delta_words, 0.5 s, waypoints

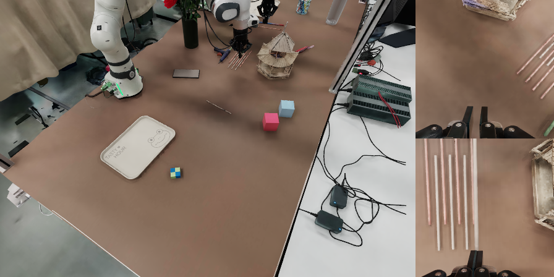R 168 760 1124, 9 99 4, 87 -6 -48, 3. L 341 713 1403, -5 94 -33, -95 -14 -27, 12. Camera 858, -2 81 58, 100 2 0

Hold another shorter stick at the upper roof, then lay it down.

R right 4 down 76 near 5 tipaway 2 ccw 1 tipleft 1 close 3 L left 2 down 20 away 103 tipaway 10 ccw 38 tipleft 1 open 1
